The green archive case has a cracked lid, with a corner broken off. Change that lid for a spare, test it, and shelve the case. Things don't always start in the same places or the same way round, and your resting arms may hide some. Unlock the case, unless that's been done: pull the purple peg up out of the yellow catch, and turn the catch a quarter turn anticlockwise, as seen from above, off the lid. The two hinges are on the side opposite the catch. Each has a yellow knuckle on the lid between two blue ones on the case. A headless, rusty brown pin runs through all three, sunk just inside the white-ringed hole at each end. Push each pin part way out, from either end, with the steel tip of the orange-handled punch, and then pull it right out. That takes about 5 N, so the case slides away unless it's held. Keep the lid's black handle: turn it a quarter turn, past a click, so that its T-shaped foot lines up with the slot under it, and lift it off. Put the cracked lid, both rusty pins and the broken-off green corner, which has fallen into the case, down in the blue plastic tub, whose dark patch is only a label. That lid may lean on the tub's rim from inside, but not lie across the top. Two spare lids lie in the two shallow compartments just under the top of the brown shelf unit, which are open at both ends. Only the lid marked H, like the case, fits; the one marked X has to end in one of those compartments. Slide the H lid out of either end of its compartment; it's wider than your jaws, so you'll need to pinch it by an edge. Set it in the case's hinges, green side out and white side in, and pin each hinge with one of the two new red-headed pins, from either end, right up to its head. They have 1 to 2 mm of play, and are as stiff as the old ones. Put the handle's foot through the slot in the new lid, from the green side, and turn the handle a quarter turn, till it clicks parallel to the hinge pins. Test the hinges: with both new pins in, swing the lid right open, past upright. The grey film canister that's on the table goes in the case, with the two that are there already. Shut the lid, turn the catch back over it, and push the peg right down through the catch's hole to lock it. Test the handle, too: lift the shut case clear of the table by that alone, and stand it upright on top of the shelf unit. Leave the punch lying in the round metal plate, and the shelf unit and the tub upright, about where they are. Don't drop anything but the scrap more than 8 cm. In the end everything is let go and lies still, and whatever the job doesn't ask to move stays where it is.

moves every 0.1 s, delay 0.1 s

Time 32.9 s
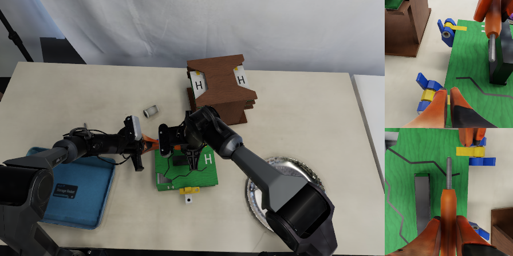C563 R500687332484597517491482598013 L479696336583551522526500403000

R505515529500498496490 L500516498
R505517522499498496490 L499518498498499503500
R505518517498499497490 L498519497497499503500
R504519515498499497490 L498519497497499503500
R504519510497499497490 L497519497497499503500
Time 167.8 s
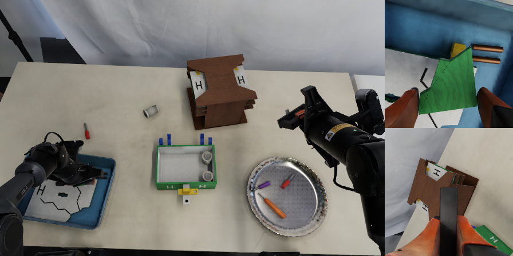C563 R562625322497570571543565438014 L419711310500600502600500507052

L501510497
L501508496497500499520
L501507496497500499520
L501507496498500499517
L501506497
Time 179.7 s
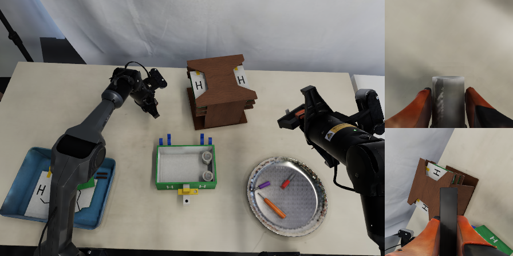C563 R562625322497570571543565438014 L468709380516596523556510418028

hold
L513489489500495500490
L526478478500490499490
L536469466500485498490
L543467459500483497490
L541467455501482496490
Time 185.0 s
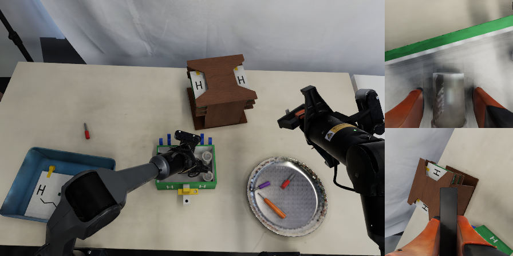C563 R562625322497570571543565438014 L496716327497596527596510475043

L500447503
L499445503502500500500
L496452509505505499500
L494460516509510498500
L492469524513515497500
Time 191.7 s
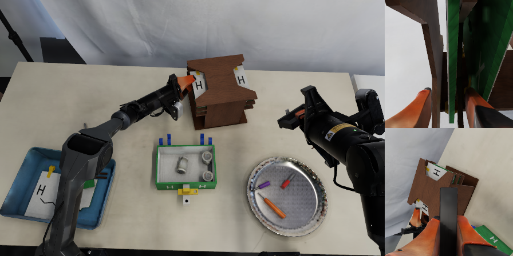C563 R562625322497570571543565438014 L506685391585497553500600505028

L506501504
L505501503
L503501502
L502501501
L502501501
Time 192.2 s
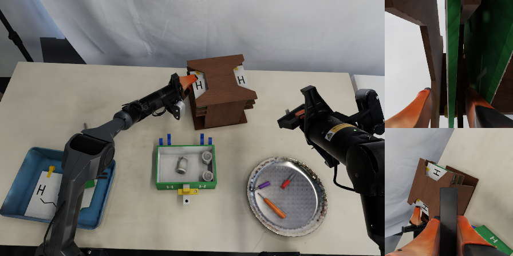C563 R562625322497570571543565438014 L508685392584497554500600505028

L502501501
L502501501
hold
hold
hold
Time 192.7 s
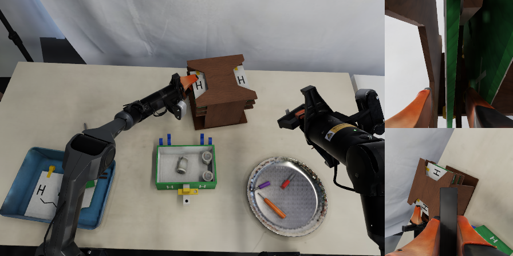C563 R562625322497570571543565438014 L508685392584498555500600504028

hold
L500500500500500500472
L500500500500500500472
L500500500500500500486
L500500500500500500495
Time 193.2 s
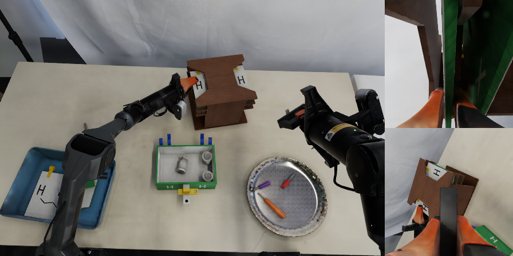C563 R562625322497570571543565438014 L508685392584498555500600504006

L500500500500500500495
L500500500500500500495
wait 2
L492499498
L485499497
L487499496
L484499497
L483499497500500501495
L482499497
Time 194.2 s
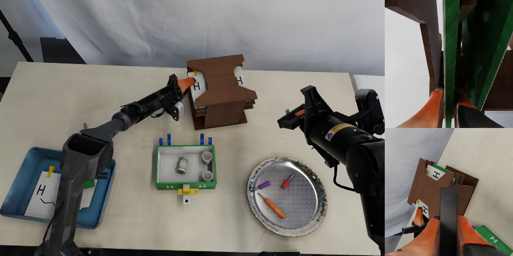C563 R562625322497570571543565438014 L506686391584498555500600503006

L484499497
L485498498
L486498498
L486498497
L486498497
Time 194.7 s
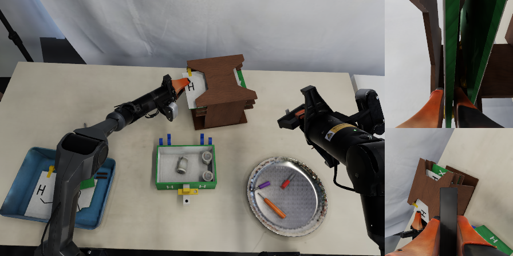C563 R562625322497570571543565438014 L501686390583499555500600503006

L489498497501501501495
L492498498
L494498499
L496498499
L496498498
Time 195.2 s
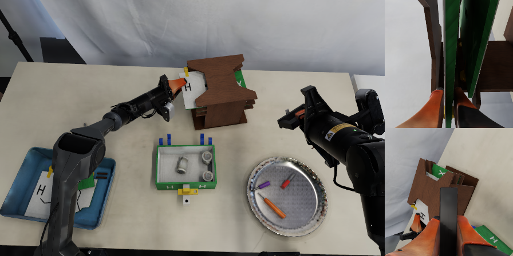C563 R562625322497570571543565438014 L499686390584499555499600503006

L497498499
L498498499
hold
hold
hold
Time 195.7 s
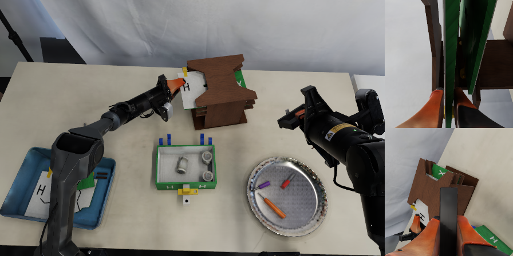C563 R562625322497570571543565438014 L498685390584499555499600503006

hold
L489497497500500502495
L477496495
L469496494500500503495
L466496494500500503495
L472496495500500503495
L478496495
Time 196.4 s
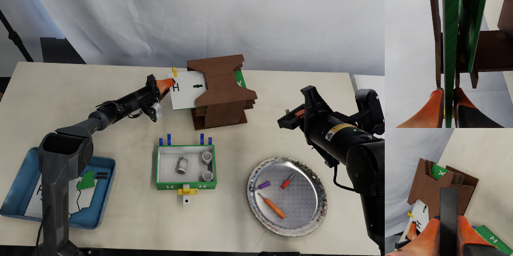C563 R562625322497570571543565438014 L487684389584502555495600503006

L477496495500500503495
L475495494499500503495
L475495494499500504495
L478495495499500503495
L477495495499500504495
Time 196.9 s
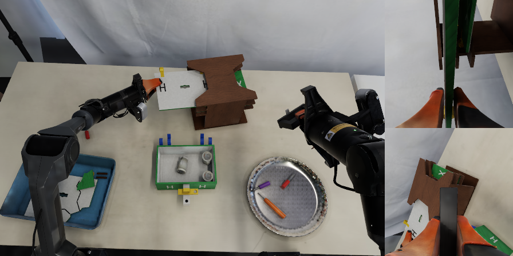C563 R562625322497570571543565438014 L477682387583506555491600502006

L474494494499501504495
L475494494499500505495
L478494495499500504495
L476493495499500505495
L472492494499500506495
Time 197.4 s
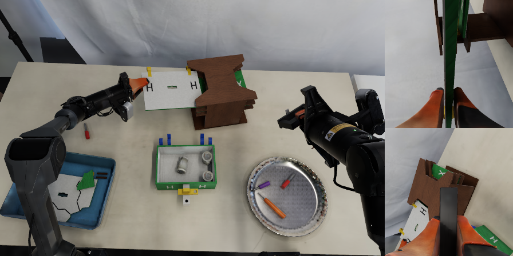C563 R562625322497570571543565438014 L467679385583512555485599501006

L472491494498500506495
L475490494498500505495
L489480490497498499495
L501468486497497493495
L506470489497496492495
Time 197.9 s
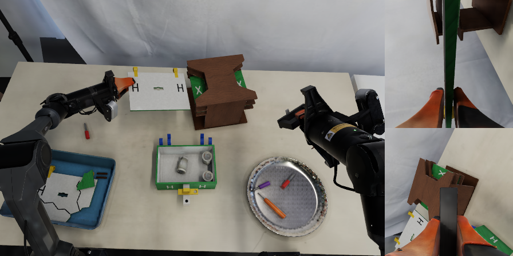C563 R562625322497570571543565438014 L457675382581519555478598499006

L508467488497496489495
L510464485496495487495
L511459482495495486495
L510465487497496488495
L509467485497496487495
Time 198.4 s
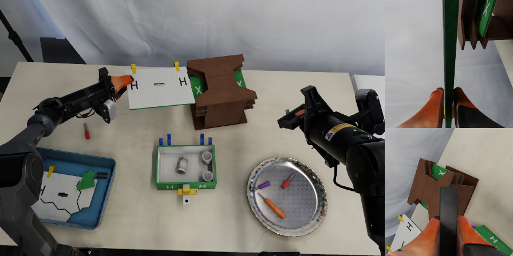C563 R562625322497570571543565438014 L459662374581512558489599494006

L508467481496495486495
L509463477495495485495
L508468483496496487495
R495500503500495497490 L508469482495496486495
R490500506501490495490 L508470479494495484495
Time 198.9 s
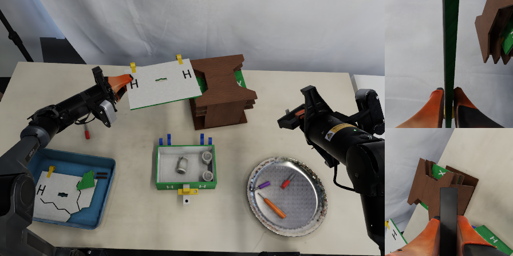C563 R562625322497570571544565438014 L462650365579504561504599489006

R487499507501488494490 L508470478493496483495
R481498510501483493490 L511470481492497480495
R476496513502480492490 L513471485490498477495
R472496514503476491490 L515474489488498475495
R471496514503475490490 L515476491487499474495
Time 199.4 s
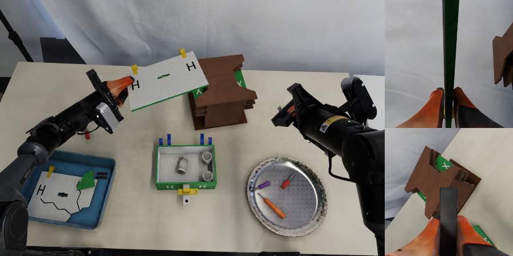C563 R558625325491571570561560448014 L466640356577494564525594479006

R471496513504475490490 L513478492487499474495
R471496513505475490490 L512479491486500474495
R471496513506476491490 L511479491486500474495
R471496513506476491490 L510480490486501474495
R470495512507476491490 L508481490486501475495
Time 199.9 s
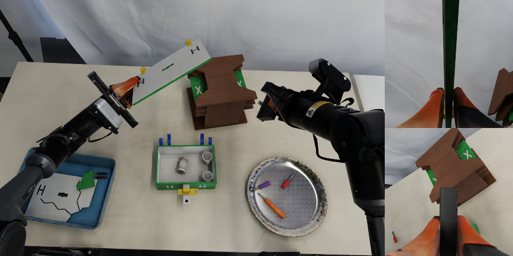C563 R548625331477571567582551474014 L472633351573483566552577463006

R470495512508475491490 L507483490486502475495
R470495511508476492490 L506484490486502475495
R470495511509476492490 L506485490486503475495
R470494511509476493490 L505486490486503475495
R470494510510476493490 L504487489486503475495
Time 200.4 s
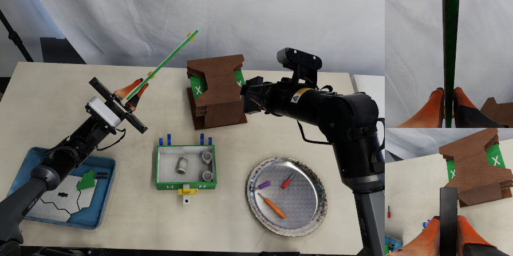C563 R537624337465569563592540507014 L475628345569474568570549448006

R470494510511476493490 L503488489486503476495
R470495509511477493490 L502489489486503476495
R471494509512477494490 L501490490486503476495
R471494509513477494490 L500492490486504476495
R471493508513477494490 L499493490486504476495
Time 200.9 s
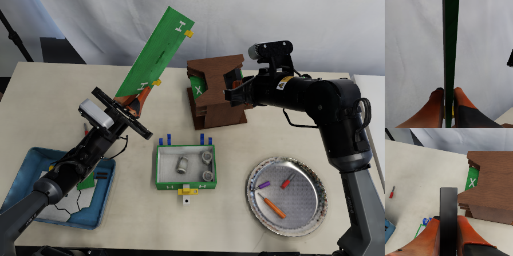C563 R527624341453566559587526541014 L477625340563468571577515439006

R470493508514477495490 L499494489486504477495
R470493507514478495490 L501498492485504477495
R470494507515478495490 L502502496485504478495
R470494506515479496490 L506512505483504480495
R471493506516479496490 L509519511481503482495
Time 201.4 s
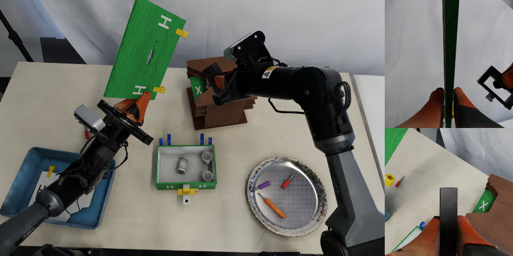C563 R517623346442562553572508569014 L477625336557466575573480435006

R471493506516479497490 L513528516479503483495
R471493505517479497490 L515535519478503484495
R472493505517480498490 L516537519478502484495
R472493505517480498490 L517537517478502485495
R472492504518481498490 L516533514481501486495
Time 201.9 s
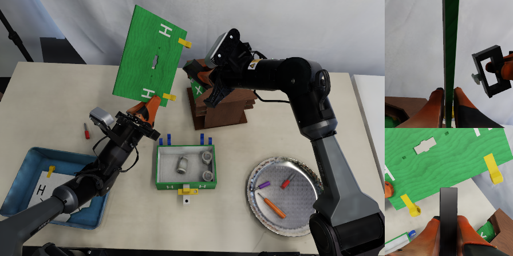C563 R506622350431555546546485587014 L482639341553480582562443446006

R472493504518481498490 L515529513483500487495
R480494501513487500490 L511517509490500491495
R480494501512488501490 L508507506495500495495
R479494502513488501490 L505500504
R483495502510490501490 L505497503
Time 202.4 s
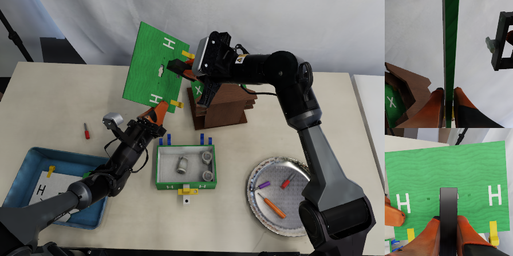C563 R498622351424550542528467590014 L485647343552488585555429456006

R485498502507493501490 L505497503
R487500502504496502490 L505497503
R487501502503497502490 L504498502
R489500502502498502490 L502500501
R490500501
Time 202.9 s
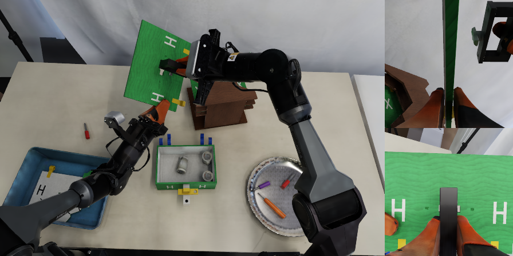C563 R494624354422548540520459589014 L486647344552487585555429456006

R491500501
R491500501
R491501502
R492499501
R494497499
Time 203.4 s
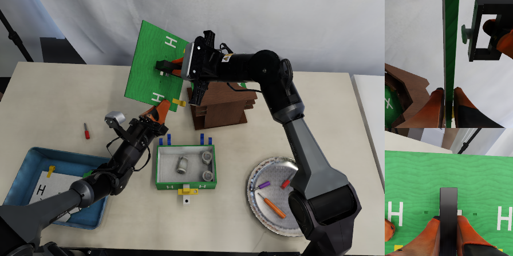C563 R492626355422548539519458589014 L486647344552487585555429456006

R495495498
R496494497
R496494497
R496494497
R497495498
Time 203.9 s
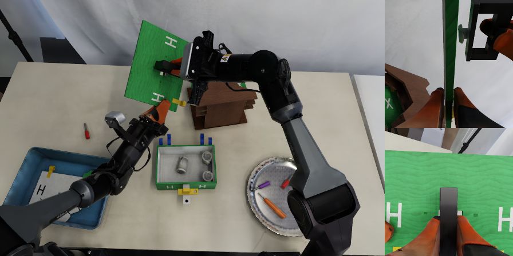C563 R491626355421547539519459589014 L486647344552487585555429456006

R498496498
R499497499
hold
hold
hold
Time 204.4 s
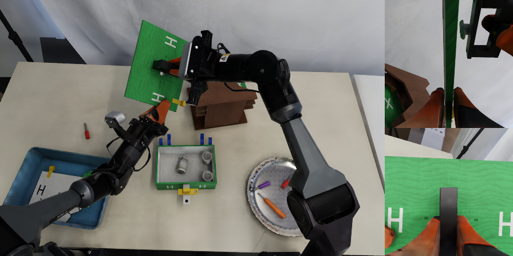C563 R490625355420546539519459589014 L486647344552487585555429456006

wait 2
R499501502499501500490
R498502504
R498504505498501500490
R497508507497502499490
R498509506497502499490
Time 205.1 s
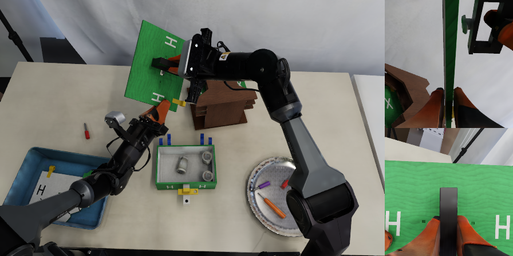C563 R490624355420545539520459589014 L486647344552487585555429456006

R499508504
R500506503
R500506502
R501506502
R501505502
